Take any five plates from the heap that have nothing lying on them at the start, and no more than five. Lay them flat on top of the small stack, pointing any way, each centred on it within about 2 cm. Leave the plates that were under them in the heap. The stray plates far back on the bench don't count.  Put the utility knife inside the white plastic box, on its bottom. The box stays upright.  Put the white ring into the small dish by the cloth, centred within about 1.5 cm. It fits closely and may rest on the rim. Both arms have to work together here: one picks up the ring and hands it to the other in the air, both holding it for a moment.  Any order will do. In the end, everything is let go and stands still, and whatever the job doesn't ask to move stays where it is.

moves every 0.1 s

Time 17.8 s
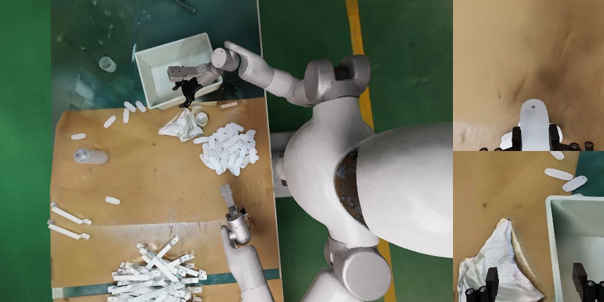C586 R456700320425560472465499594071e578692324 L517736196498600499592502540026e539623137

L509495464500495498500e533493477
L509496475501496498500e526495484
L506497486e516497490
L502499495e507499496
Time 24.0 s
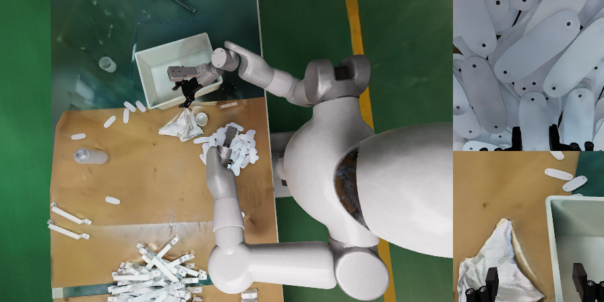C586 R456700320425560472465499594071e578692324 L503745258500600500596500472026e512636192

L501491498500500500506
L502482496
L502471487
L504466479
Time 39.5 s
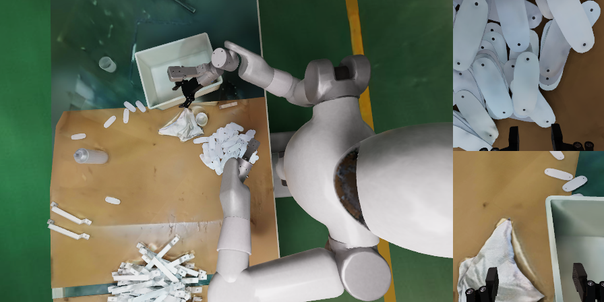C586 R456700320425560472465499594071e578692324 L519735248500600500585500448032e512625182

L516500535500513500500e496504535
L511500521500508500500e498503521
L503500509500503500500e499501508
L501501502
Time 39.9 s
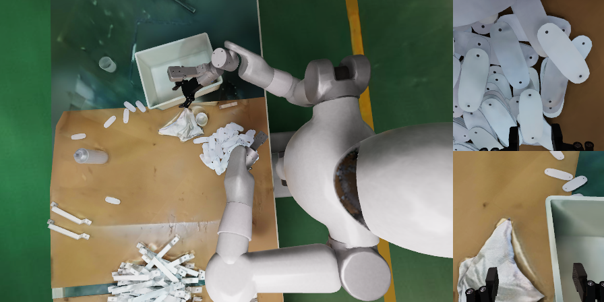C586 R456700320425560472465499594071e578692324 L523735256500600500580500440032e511627191

hold
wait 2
L503511504
L505522508
L506524505
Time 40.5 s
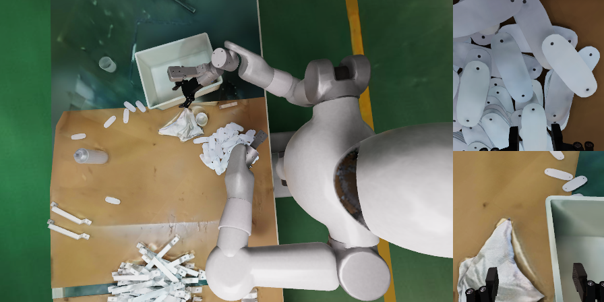C586 R456700320425560472465499594071e578692324 L524741258500600500580500440032e511631193

L503520502
L501513501e502516498
L500507500e502513495
L501503500
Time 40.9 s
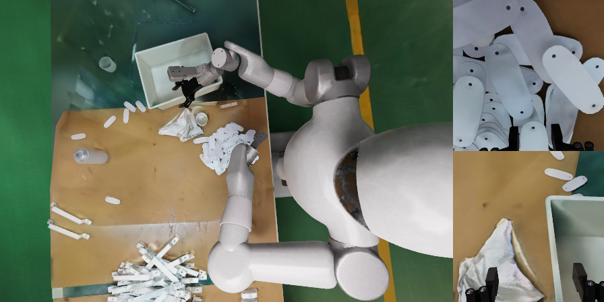C586 R456700320425560472465499594071e578692324 L524745258500600500580500440032e512636193

hold
L500500500500500500490
L500500500500500500490
L499500500500500500493
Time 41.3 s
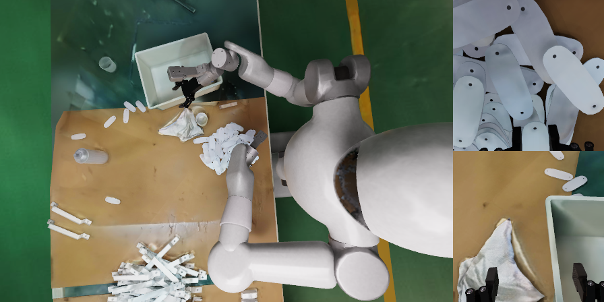C586 R456700320425560472465499594071e578692324 L524745258500600500580500440026e512636193

L499500499
L499500500
L500500500
L499491497500499500506
L499482495
L498471486
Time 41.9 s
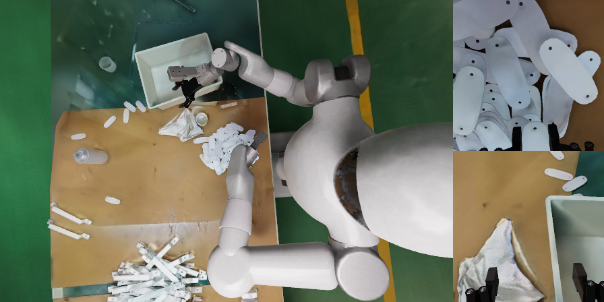C586 R456700320425560472465499594071e578692324 L524741256501600500580499440026e512633191

L498466478
L497478485
L498493496
hold
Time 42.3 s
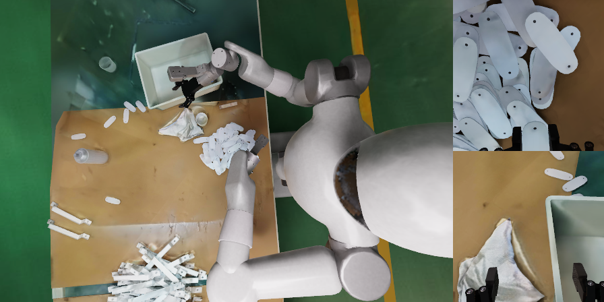C586 R456700320425560472465499594071e578692324 L524734252500600500580500440026e512627185

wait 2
L499500496500498500500e501499495
L493500484500493500500e503497483
L485501468501485500500e506495468
L480502453501478500500e511492454
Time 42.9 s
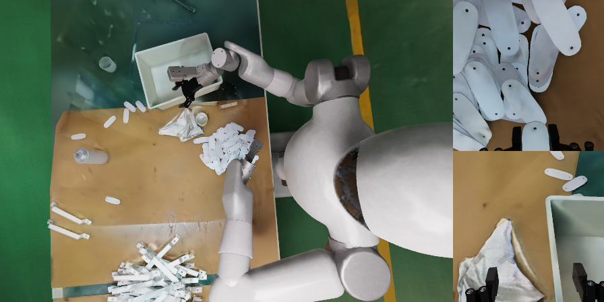C586 R456700320425560472465499594071e578692324 L520734243501600501589500454026e514626176

L479501442500472500500e518492446
L482500435500469500500e525491441
L488498431500467501500e533491440
L495497430499466501500e539491443
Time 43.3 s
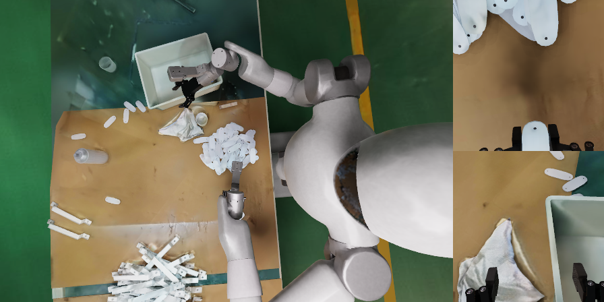C586 R456700320425560472465499594071e578692324 L514734217500600502600500499026e525622153

L501497434499467500500e543493449
L506497443499471500500e543495457
L510497453499475500500e540497466
L511497466499481499500e532498476
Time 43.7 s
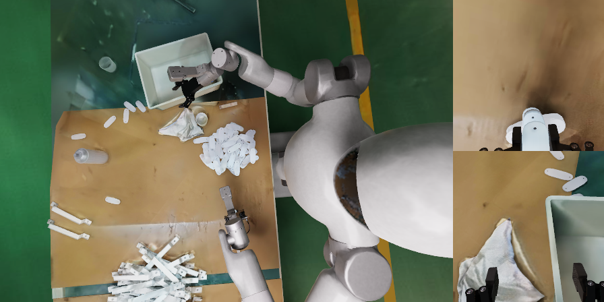C586 R456700320425560472465499594071e578692324 L516733195500600500592500538026e540621136

L507498480500489499500e520498486
L503499493500496500500e508499495
hold
hold
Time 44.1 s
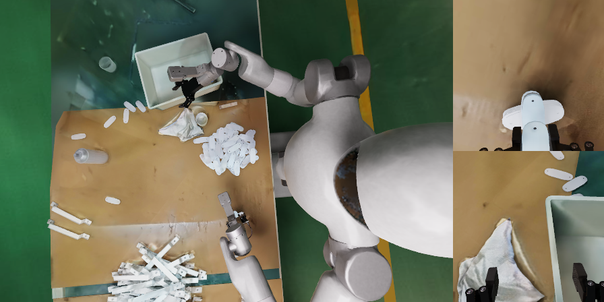C586 R456700320425560472465499594071e578692324 L517732192500600500590500544026e544621134

hold
hold
L500512500
L500524500
L501526498
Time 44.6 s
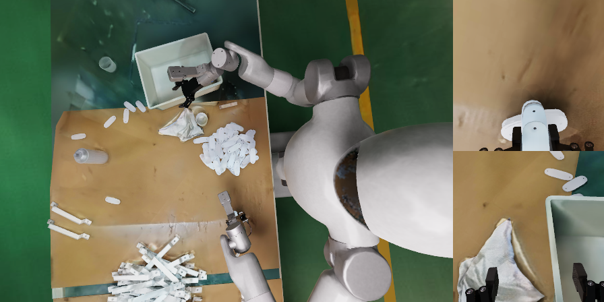C586 R456700320425560472465499594071e578692324 L517738192500600500590500544026e542623135

L501522498
L500513499
L501506499
L500502499500500501524
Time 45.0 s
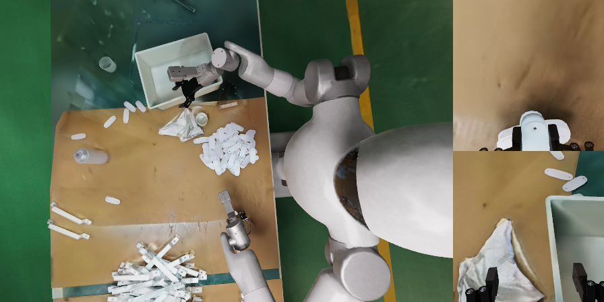C586 R456700320425560472465499594071e578692324 L517742192500600500590500544029e541625136

L499502499500500501524
L500501499500500500517
L500500499
L500491499500500500509
